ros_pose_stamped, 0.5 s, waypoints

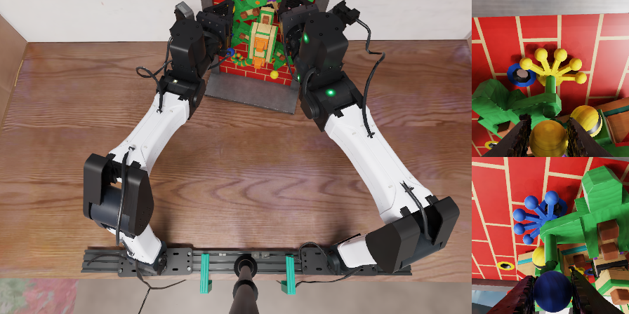R 495 -85 421, 98 16 -6, -3 -18 -98, 23. L 545 41 357, 91 -42 0, -1 -4 100, 23. Camera 0 21 873, 34 1 -94, 0 -100 -1
right_pose: {position: {x: 0.4946, y: -0.0847, z: 0.4208}, orientation: {x: -0.592, y: 0.421, z: -0.487, w: 0.484}}
right_gripper: {position: 0.0234}
left_pose: {position: {x: 0.5455, y: 0.0410, z: 0.3566}, orientation: {x: 0.604, y: 0.369, z: 0.390, w: 0.589}}
left_gripper: {position: 0.0230}

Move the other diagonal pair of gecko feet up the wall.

right_pose: {position: {x: 0.5002, y: -0.0852, z: 0.4189}, orientation: {x: -0.593, y: 0.427, z: -0.490, w: 0.474}}
right_gripper: {position: 0.0121}
left_pose: {position: {x: 0.5454, y: 0.0409, z: 0.3564}, orientation: {x: 0.605, y: 0.369, z: 0.390, w: 0.589}}
left_gripper: {position: 0.0124}
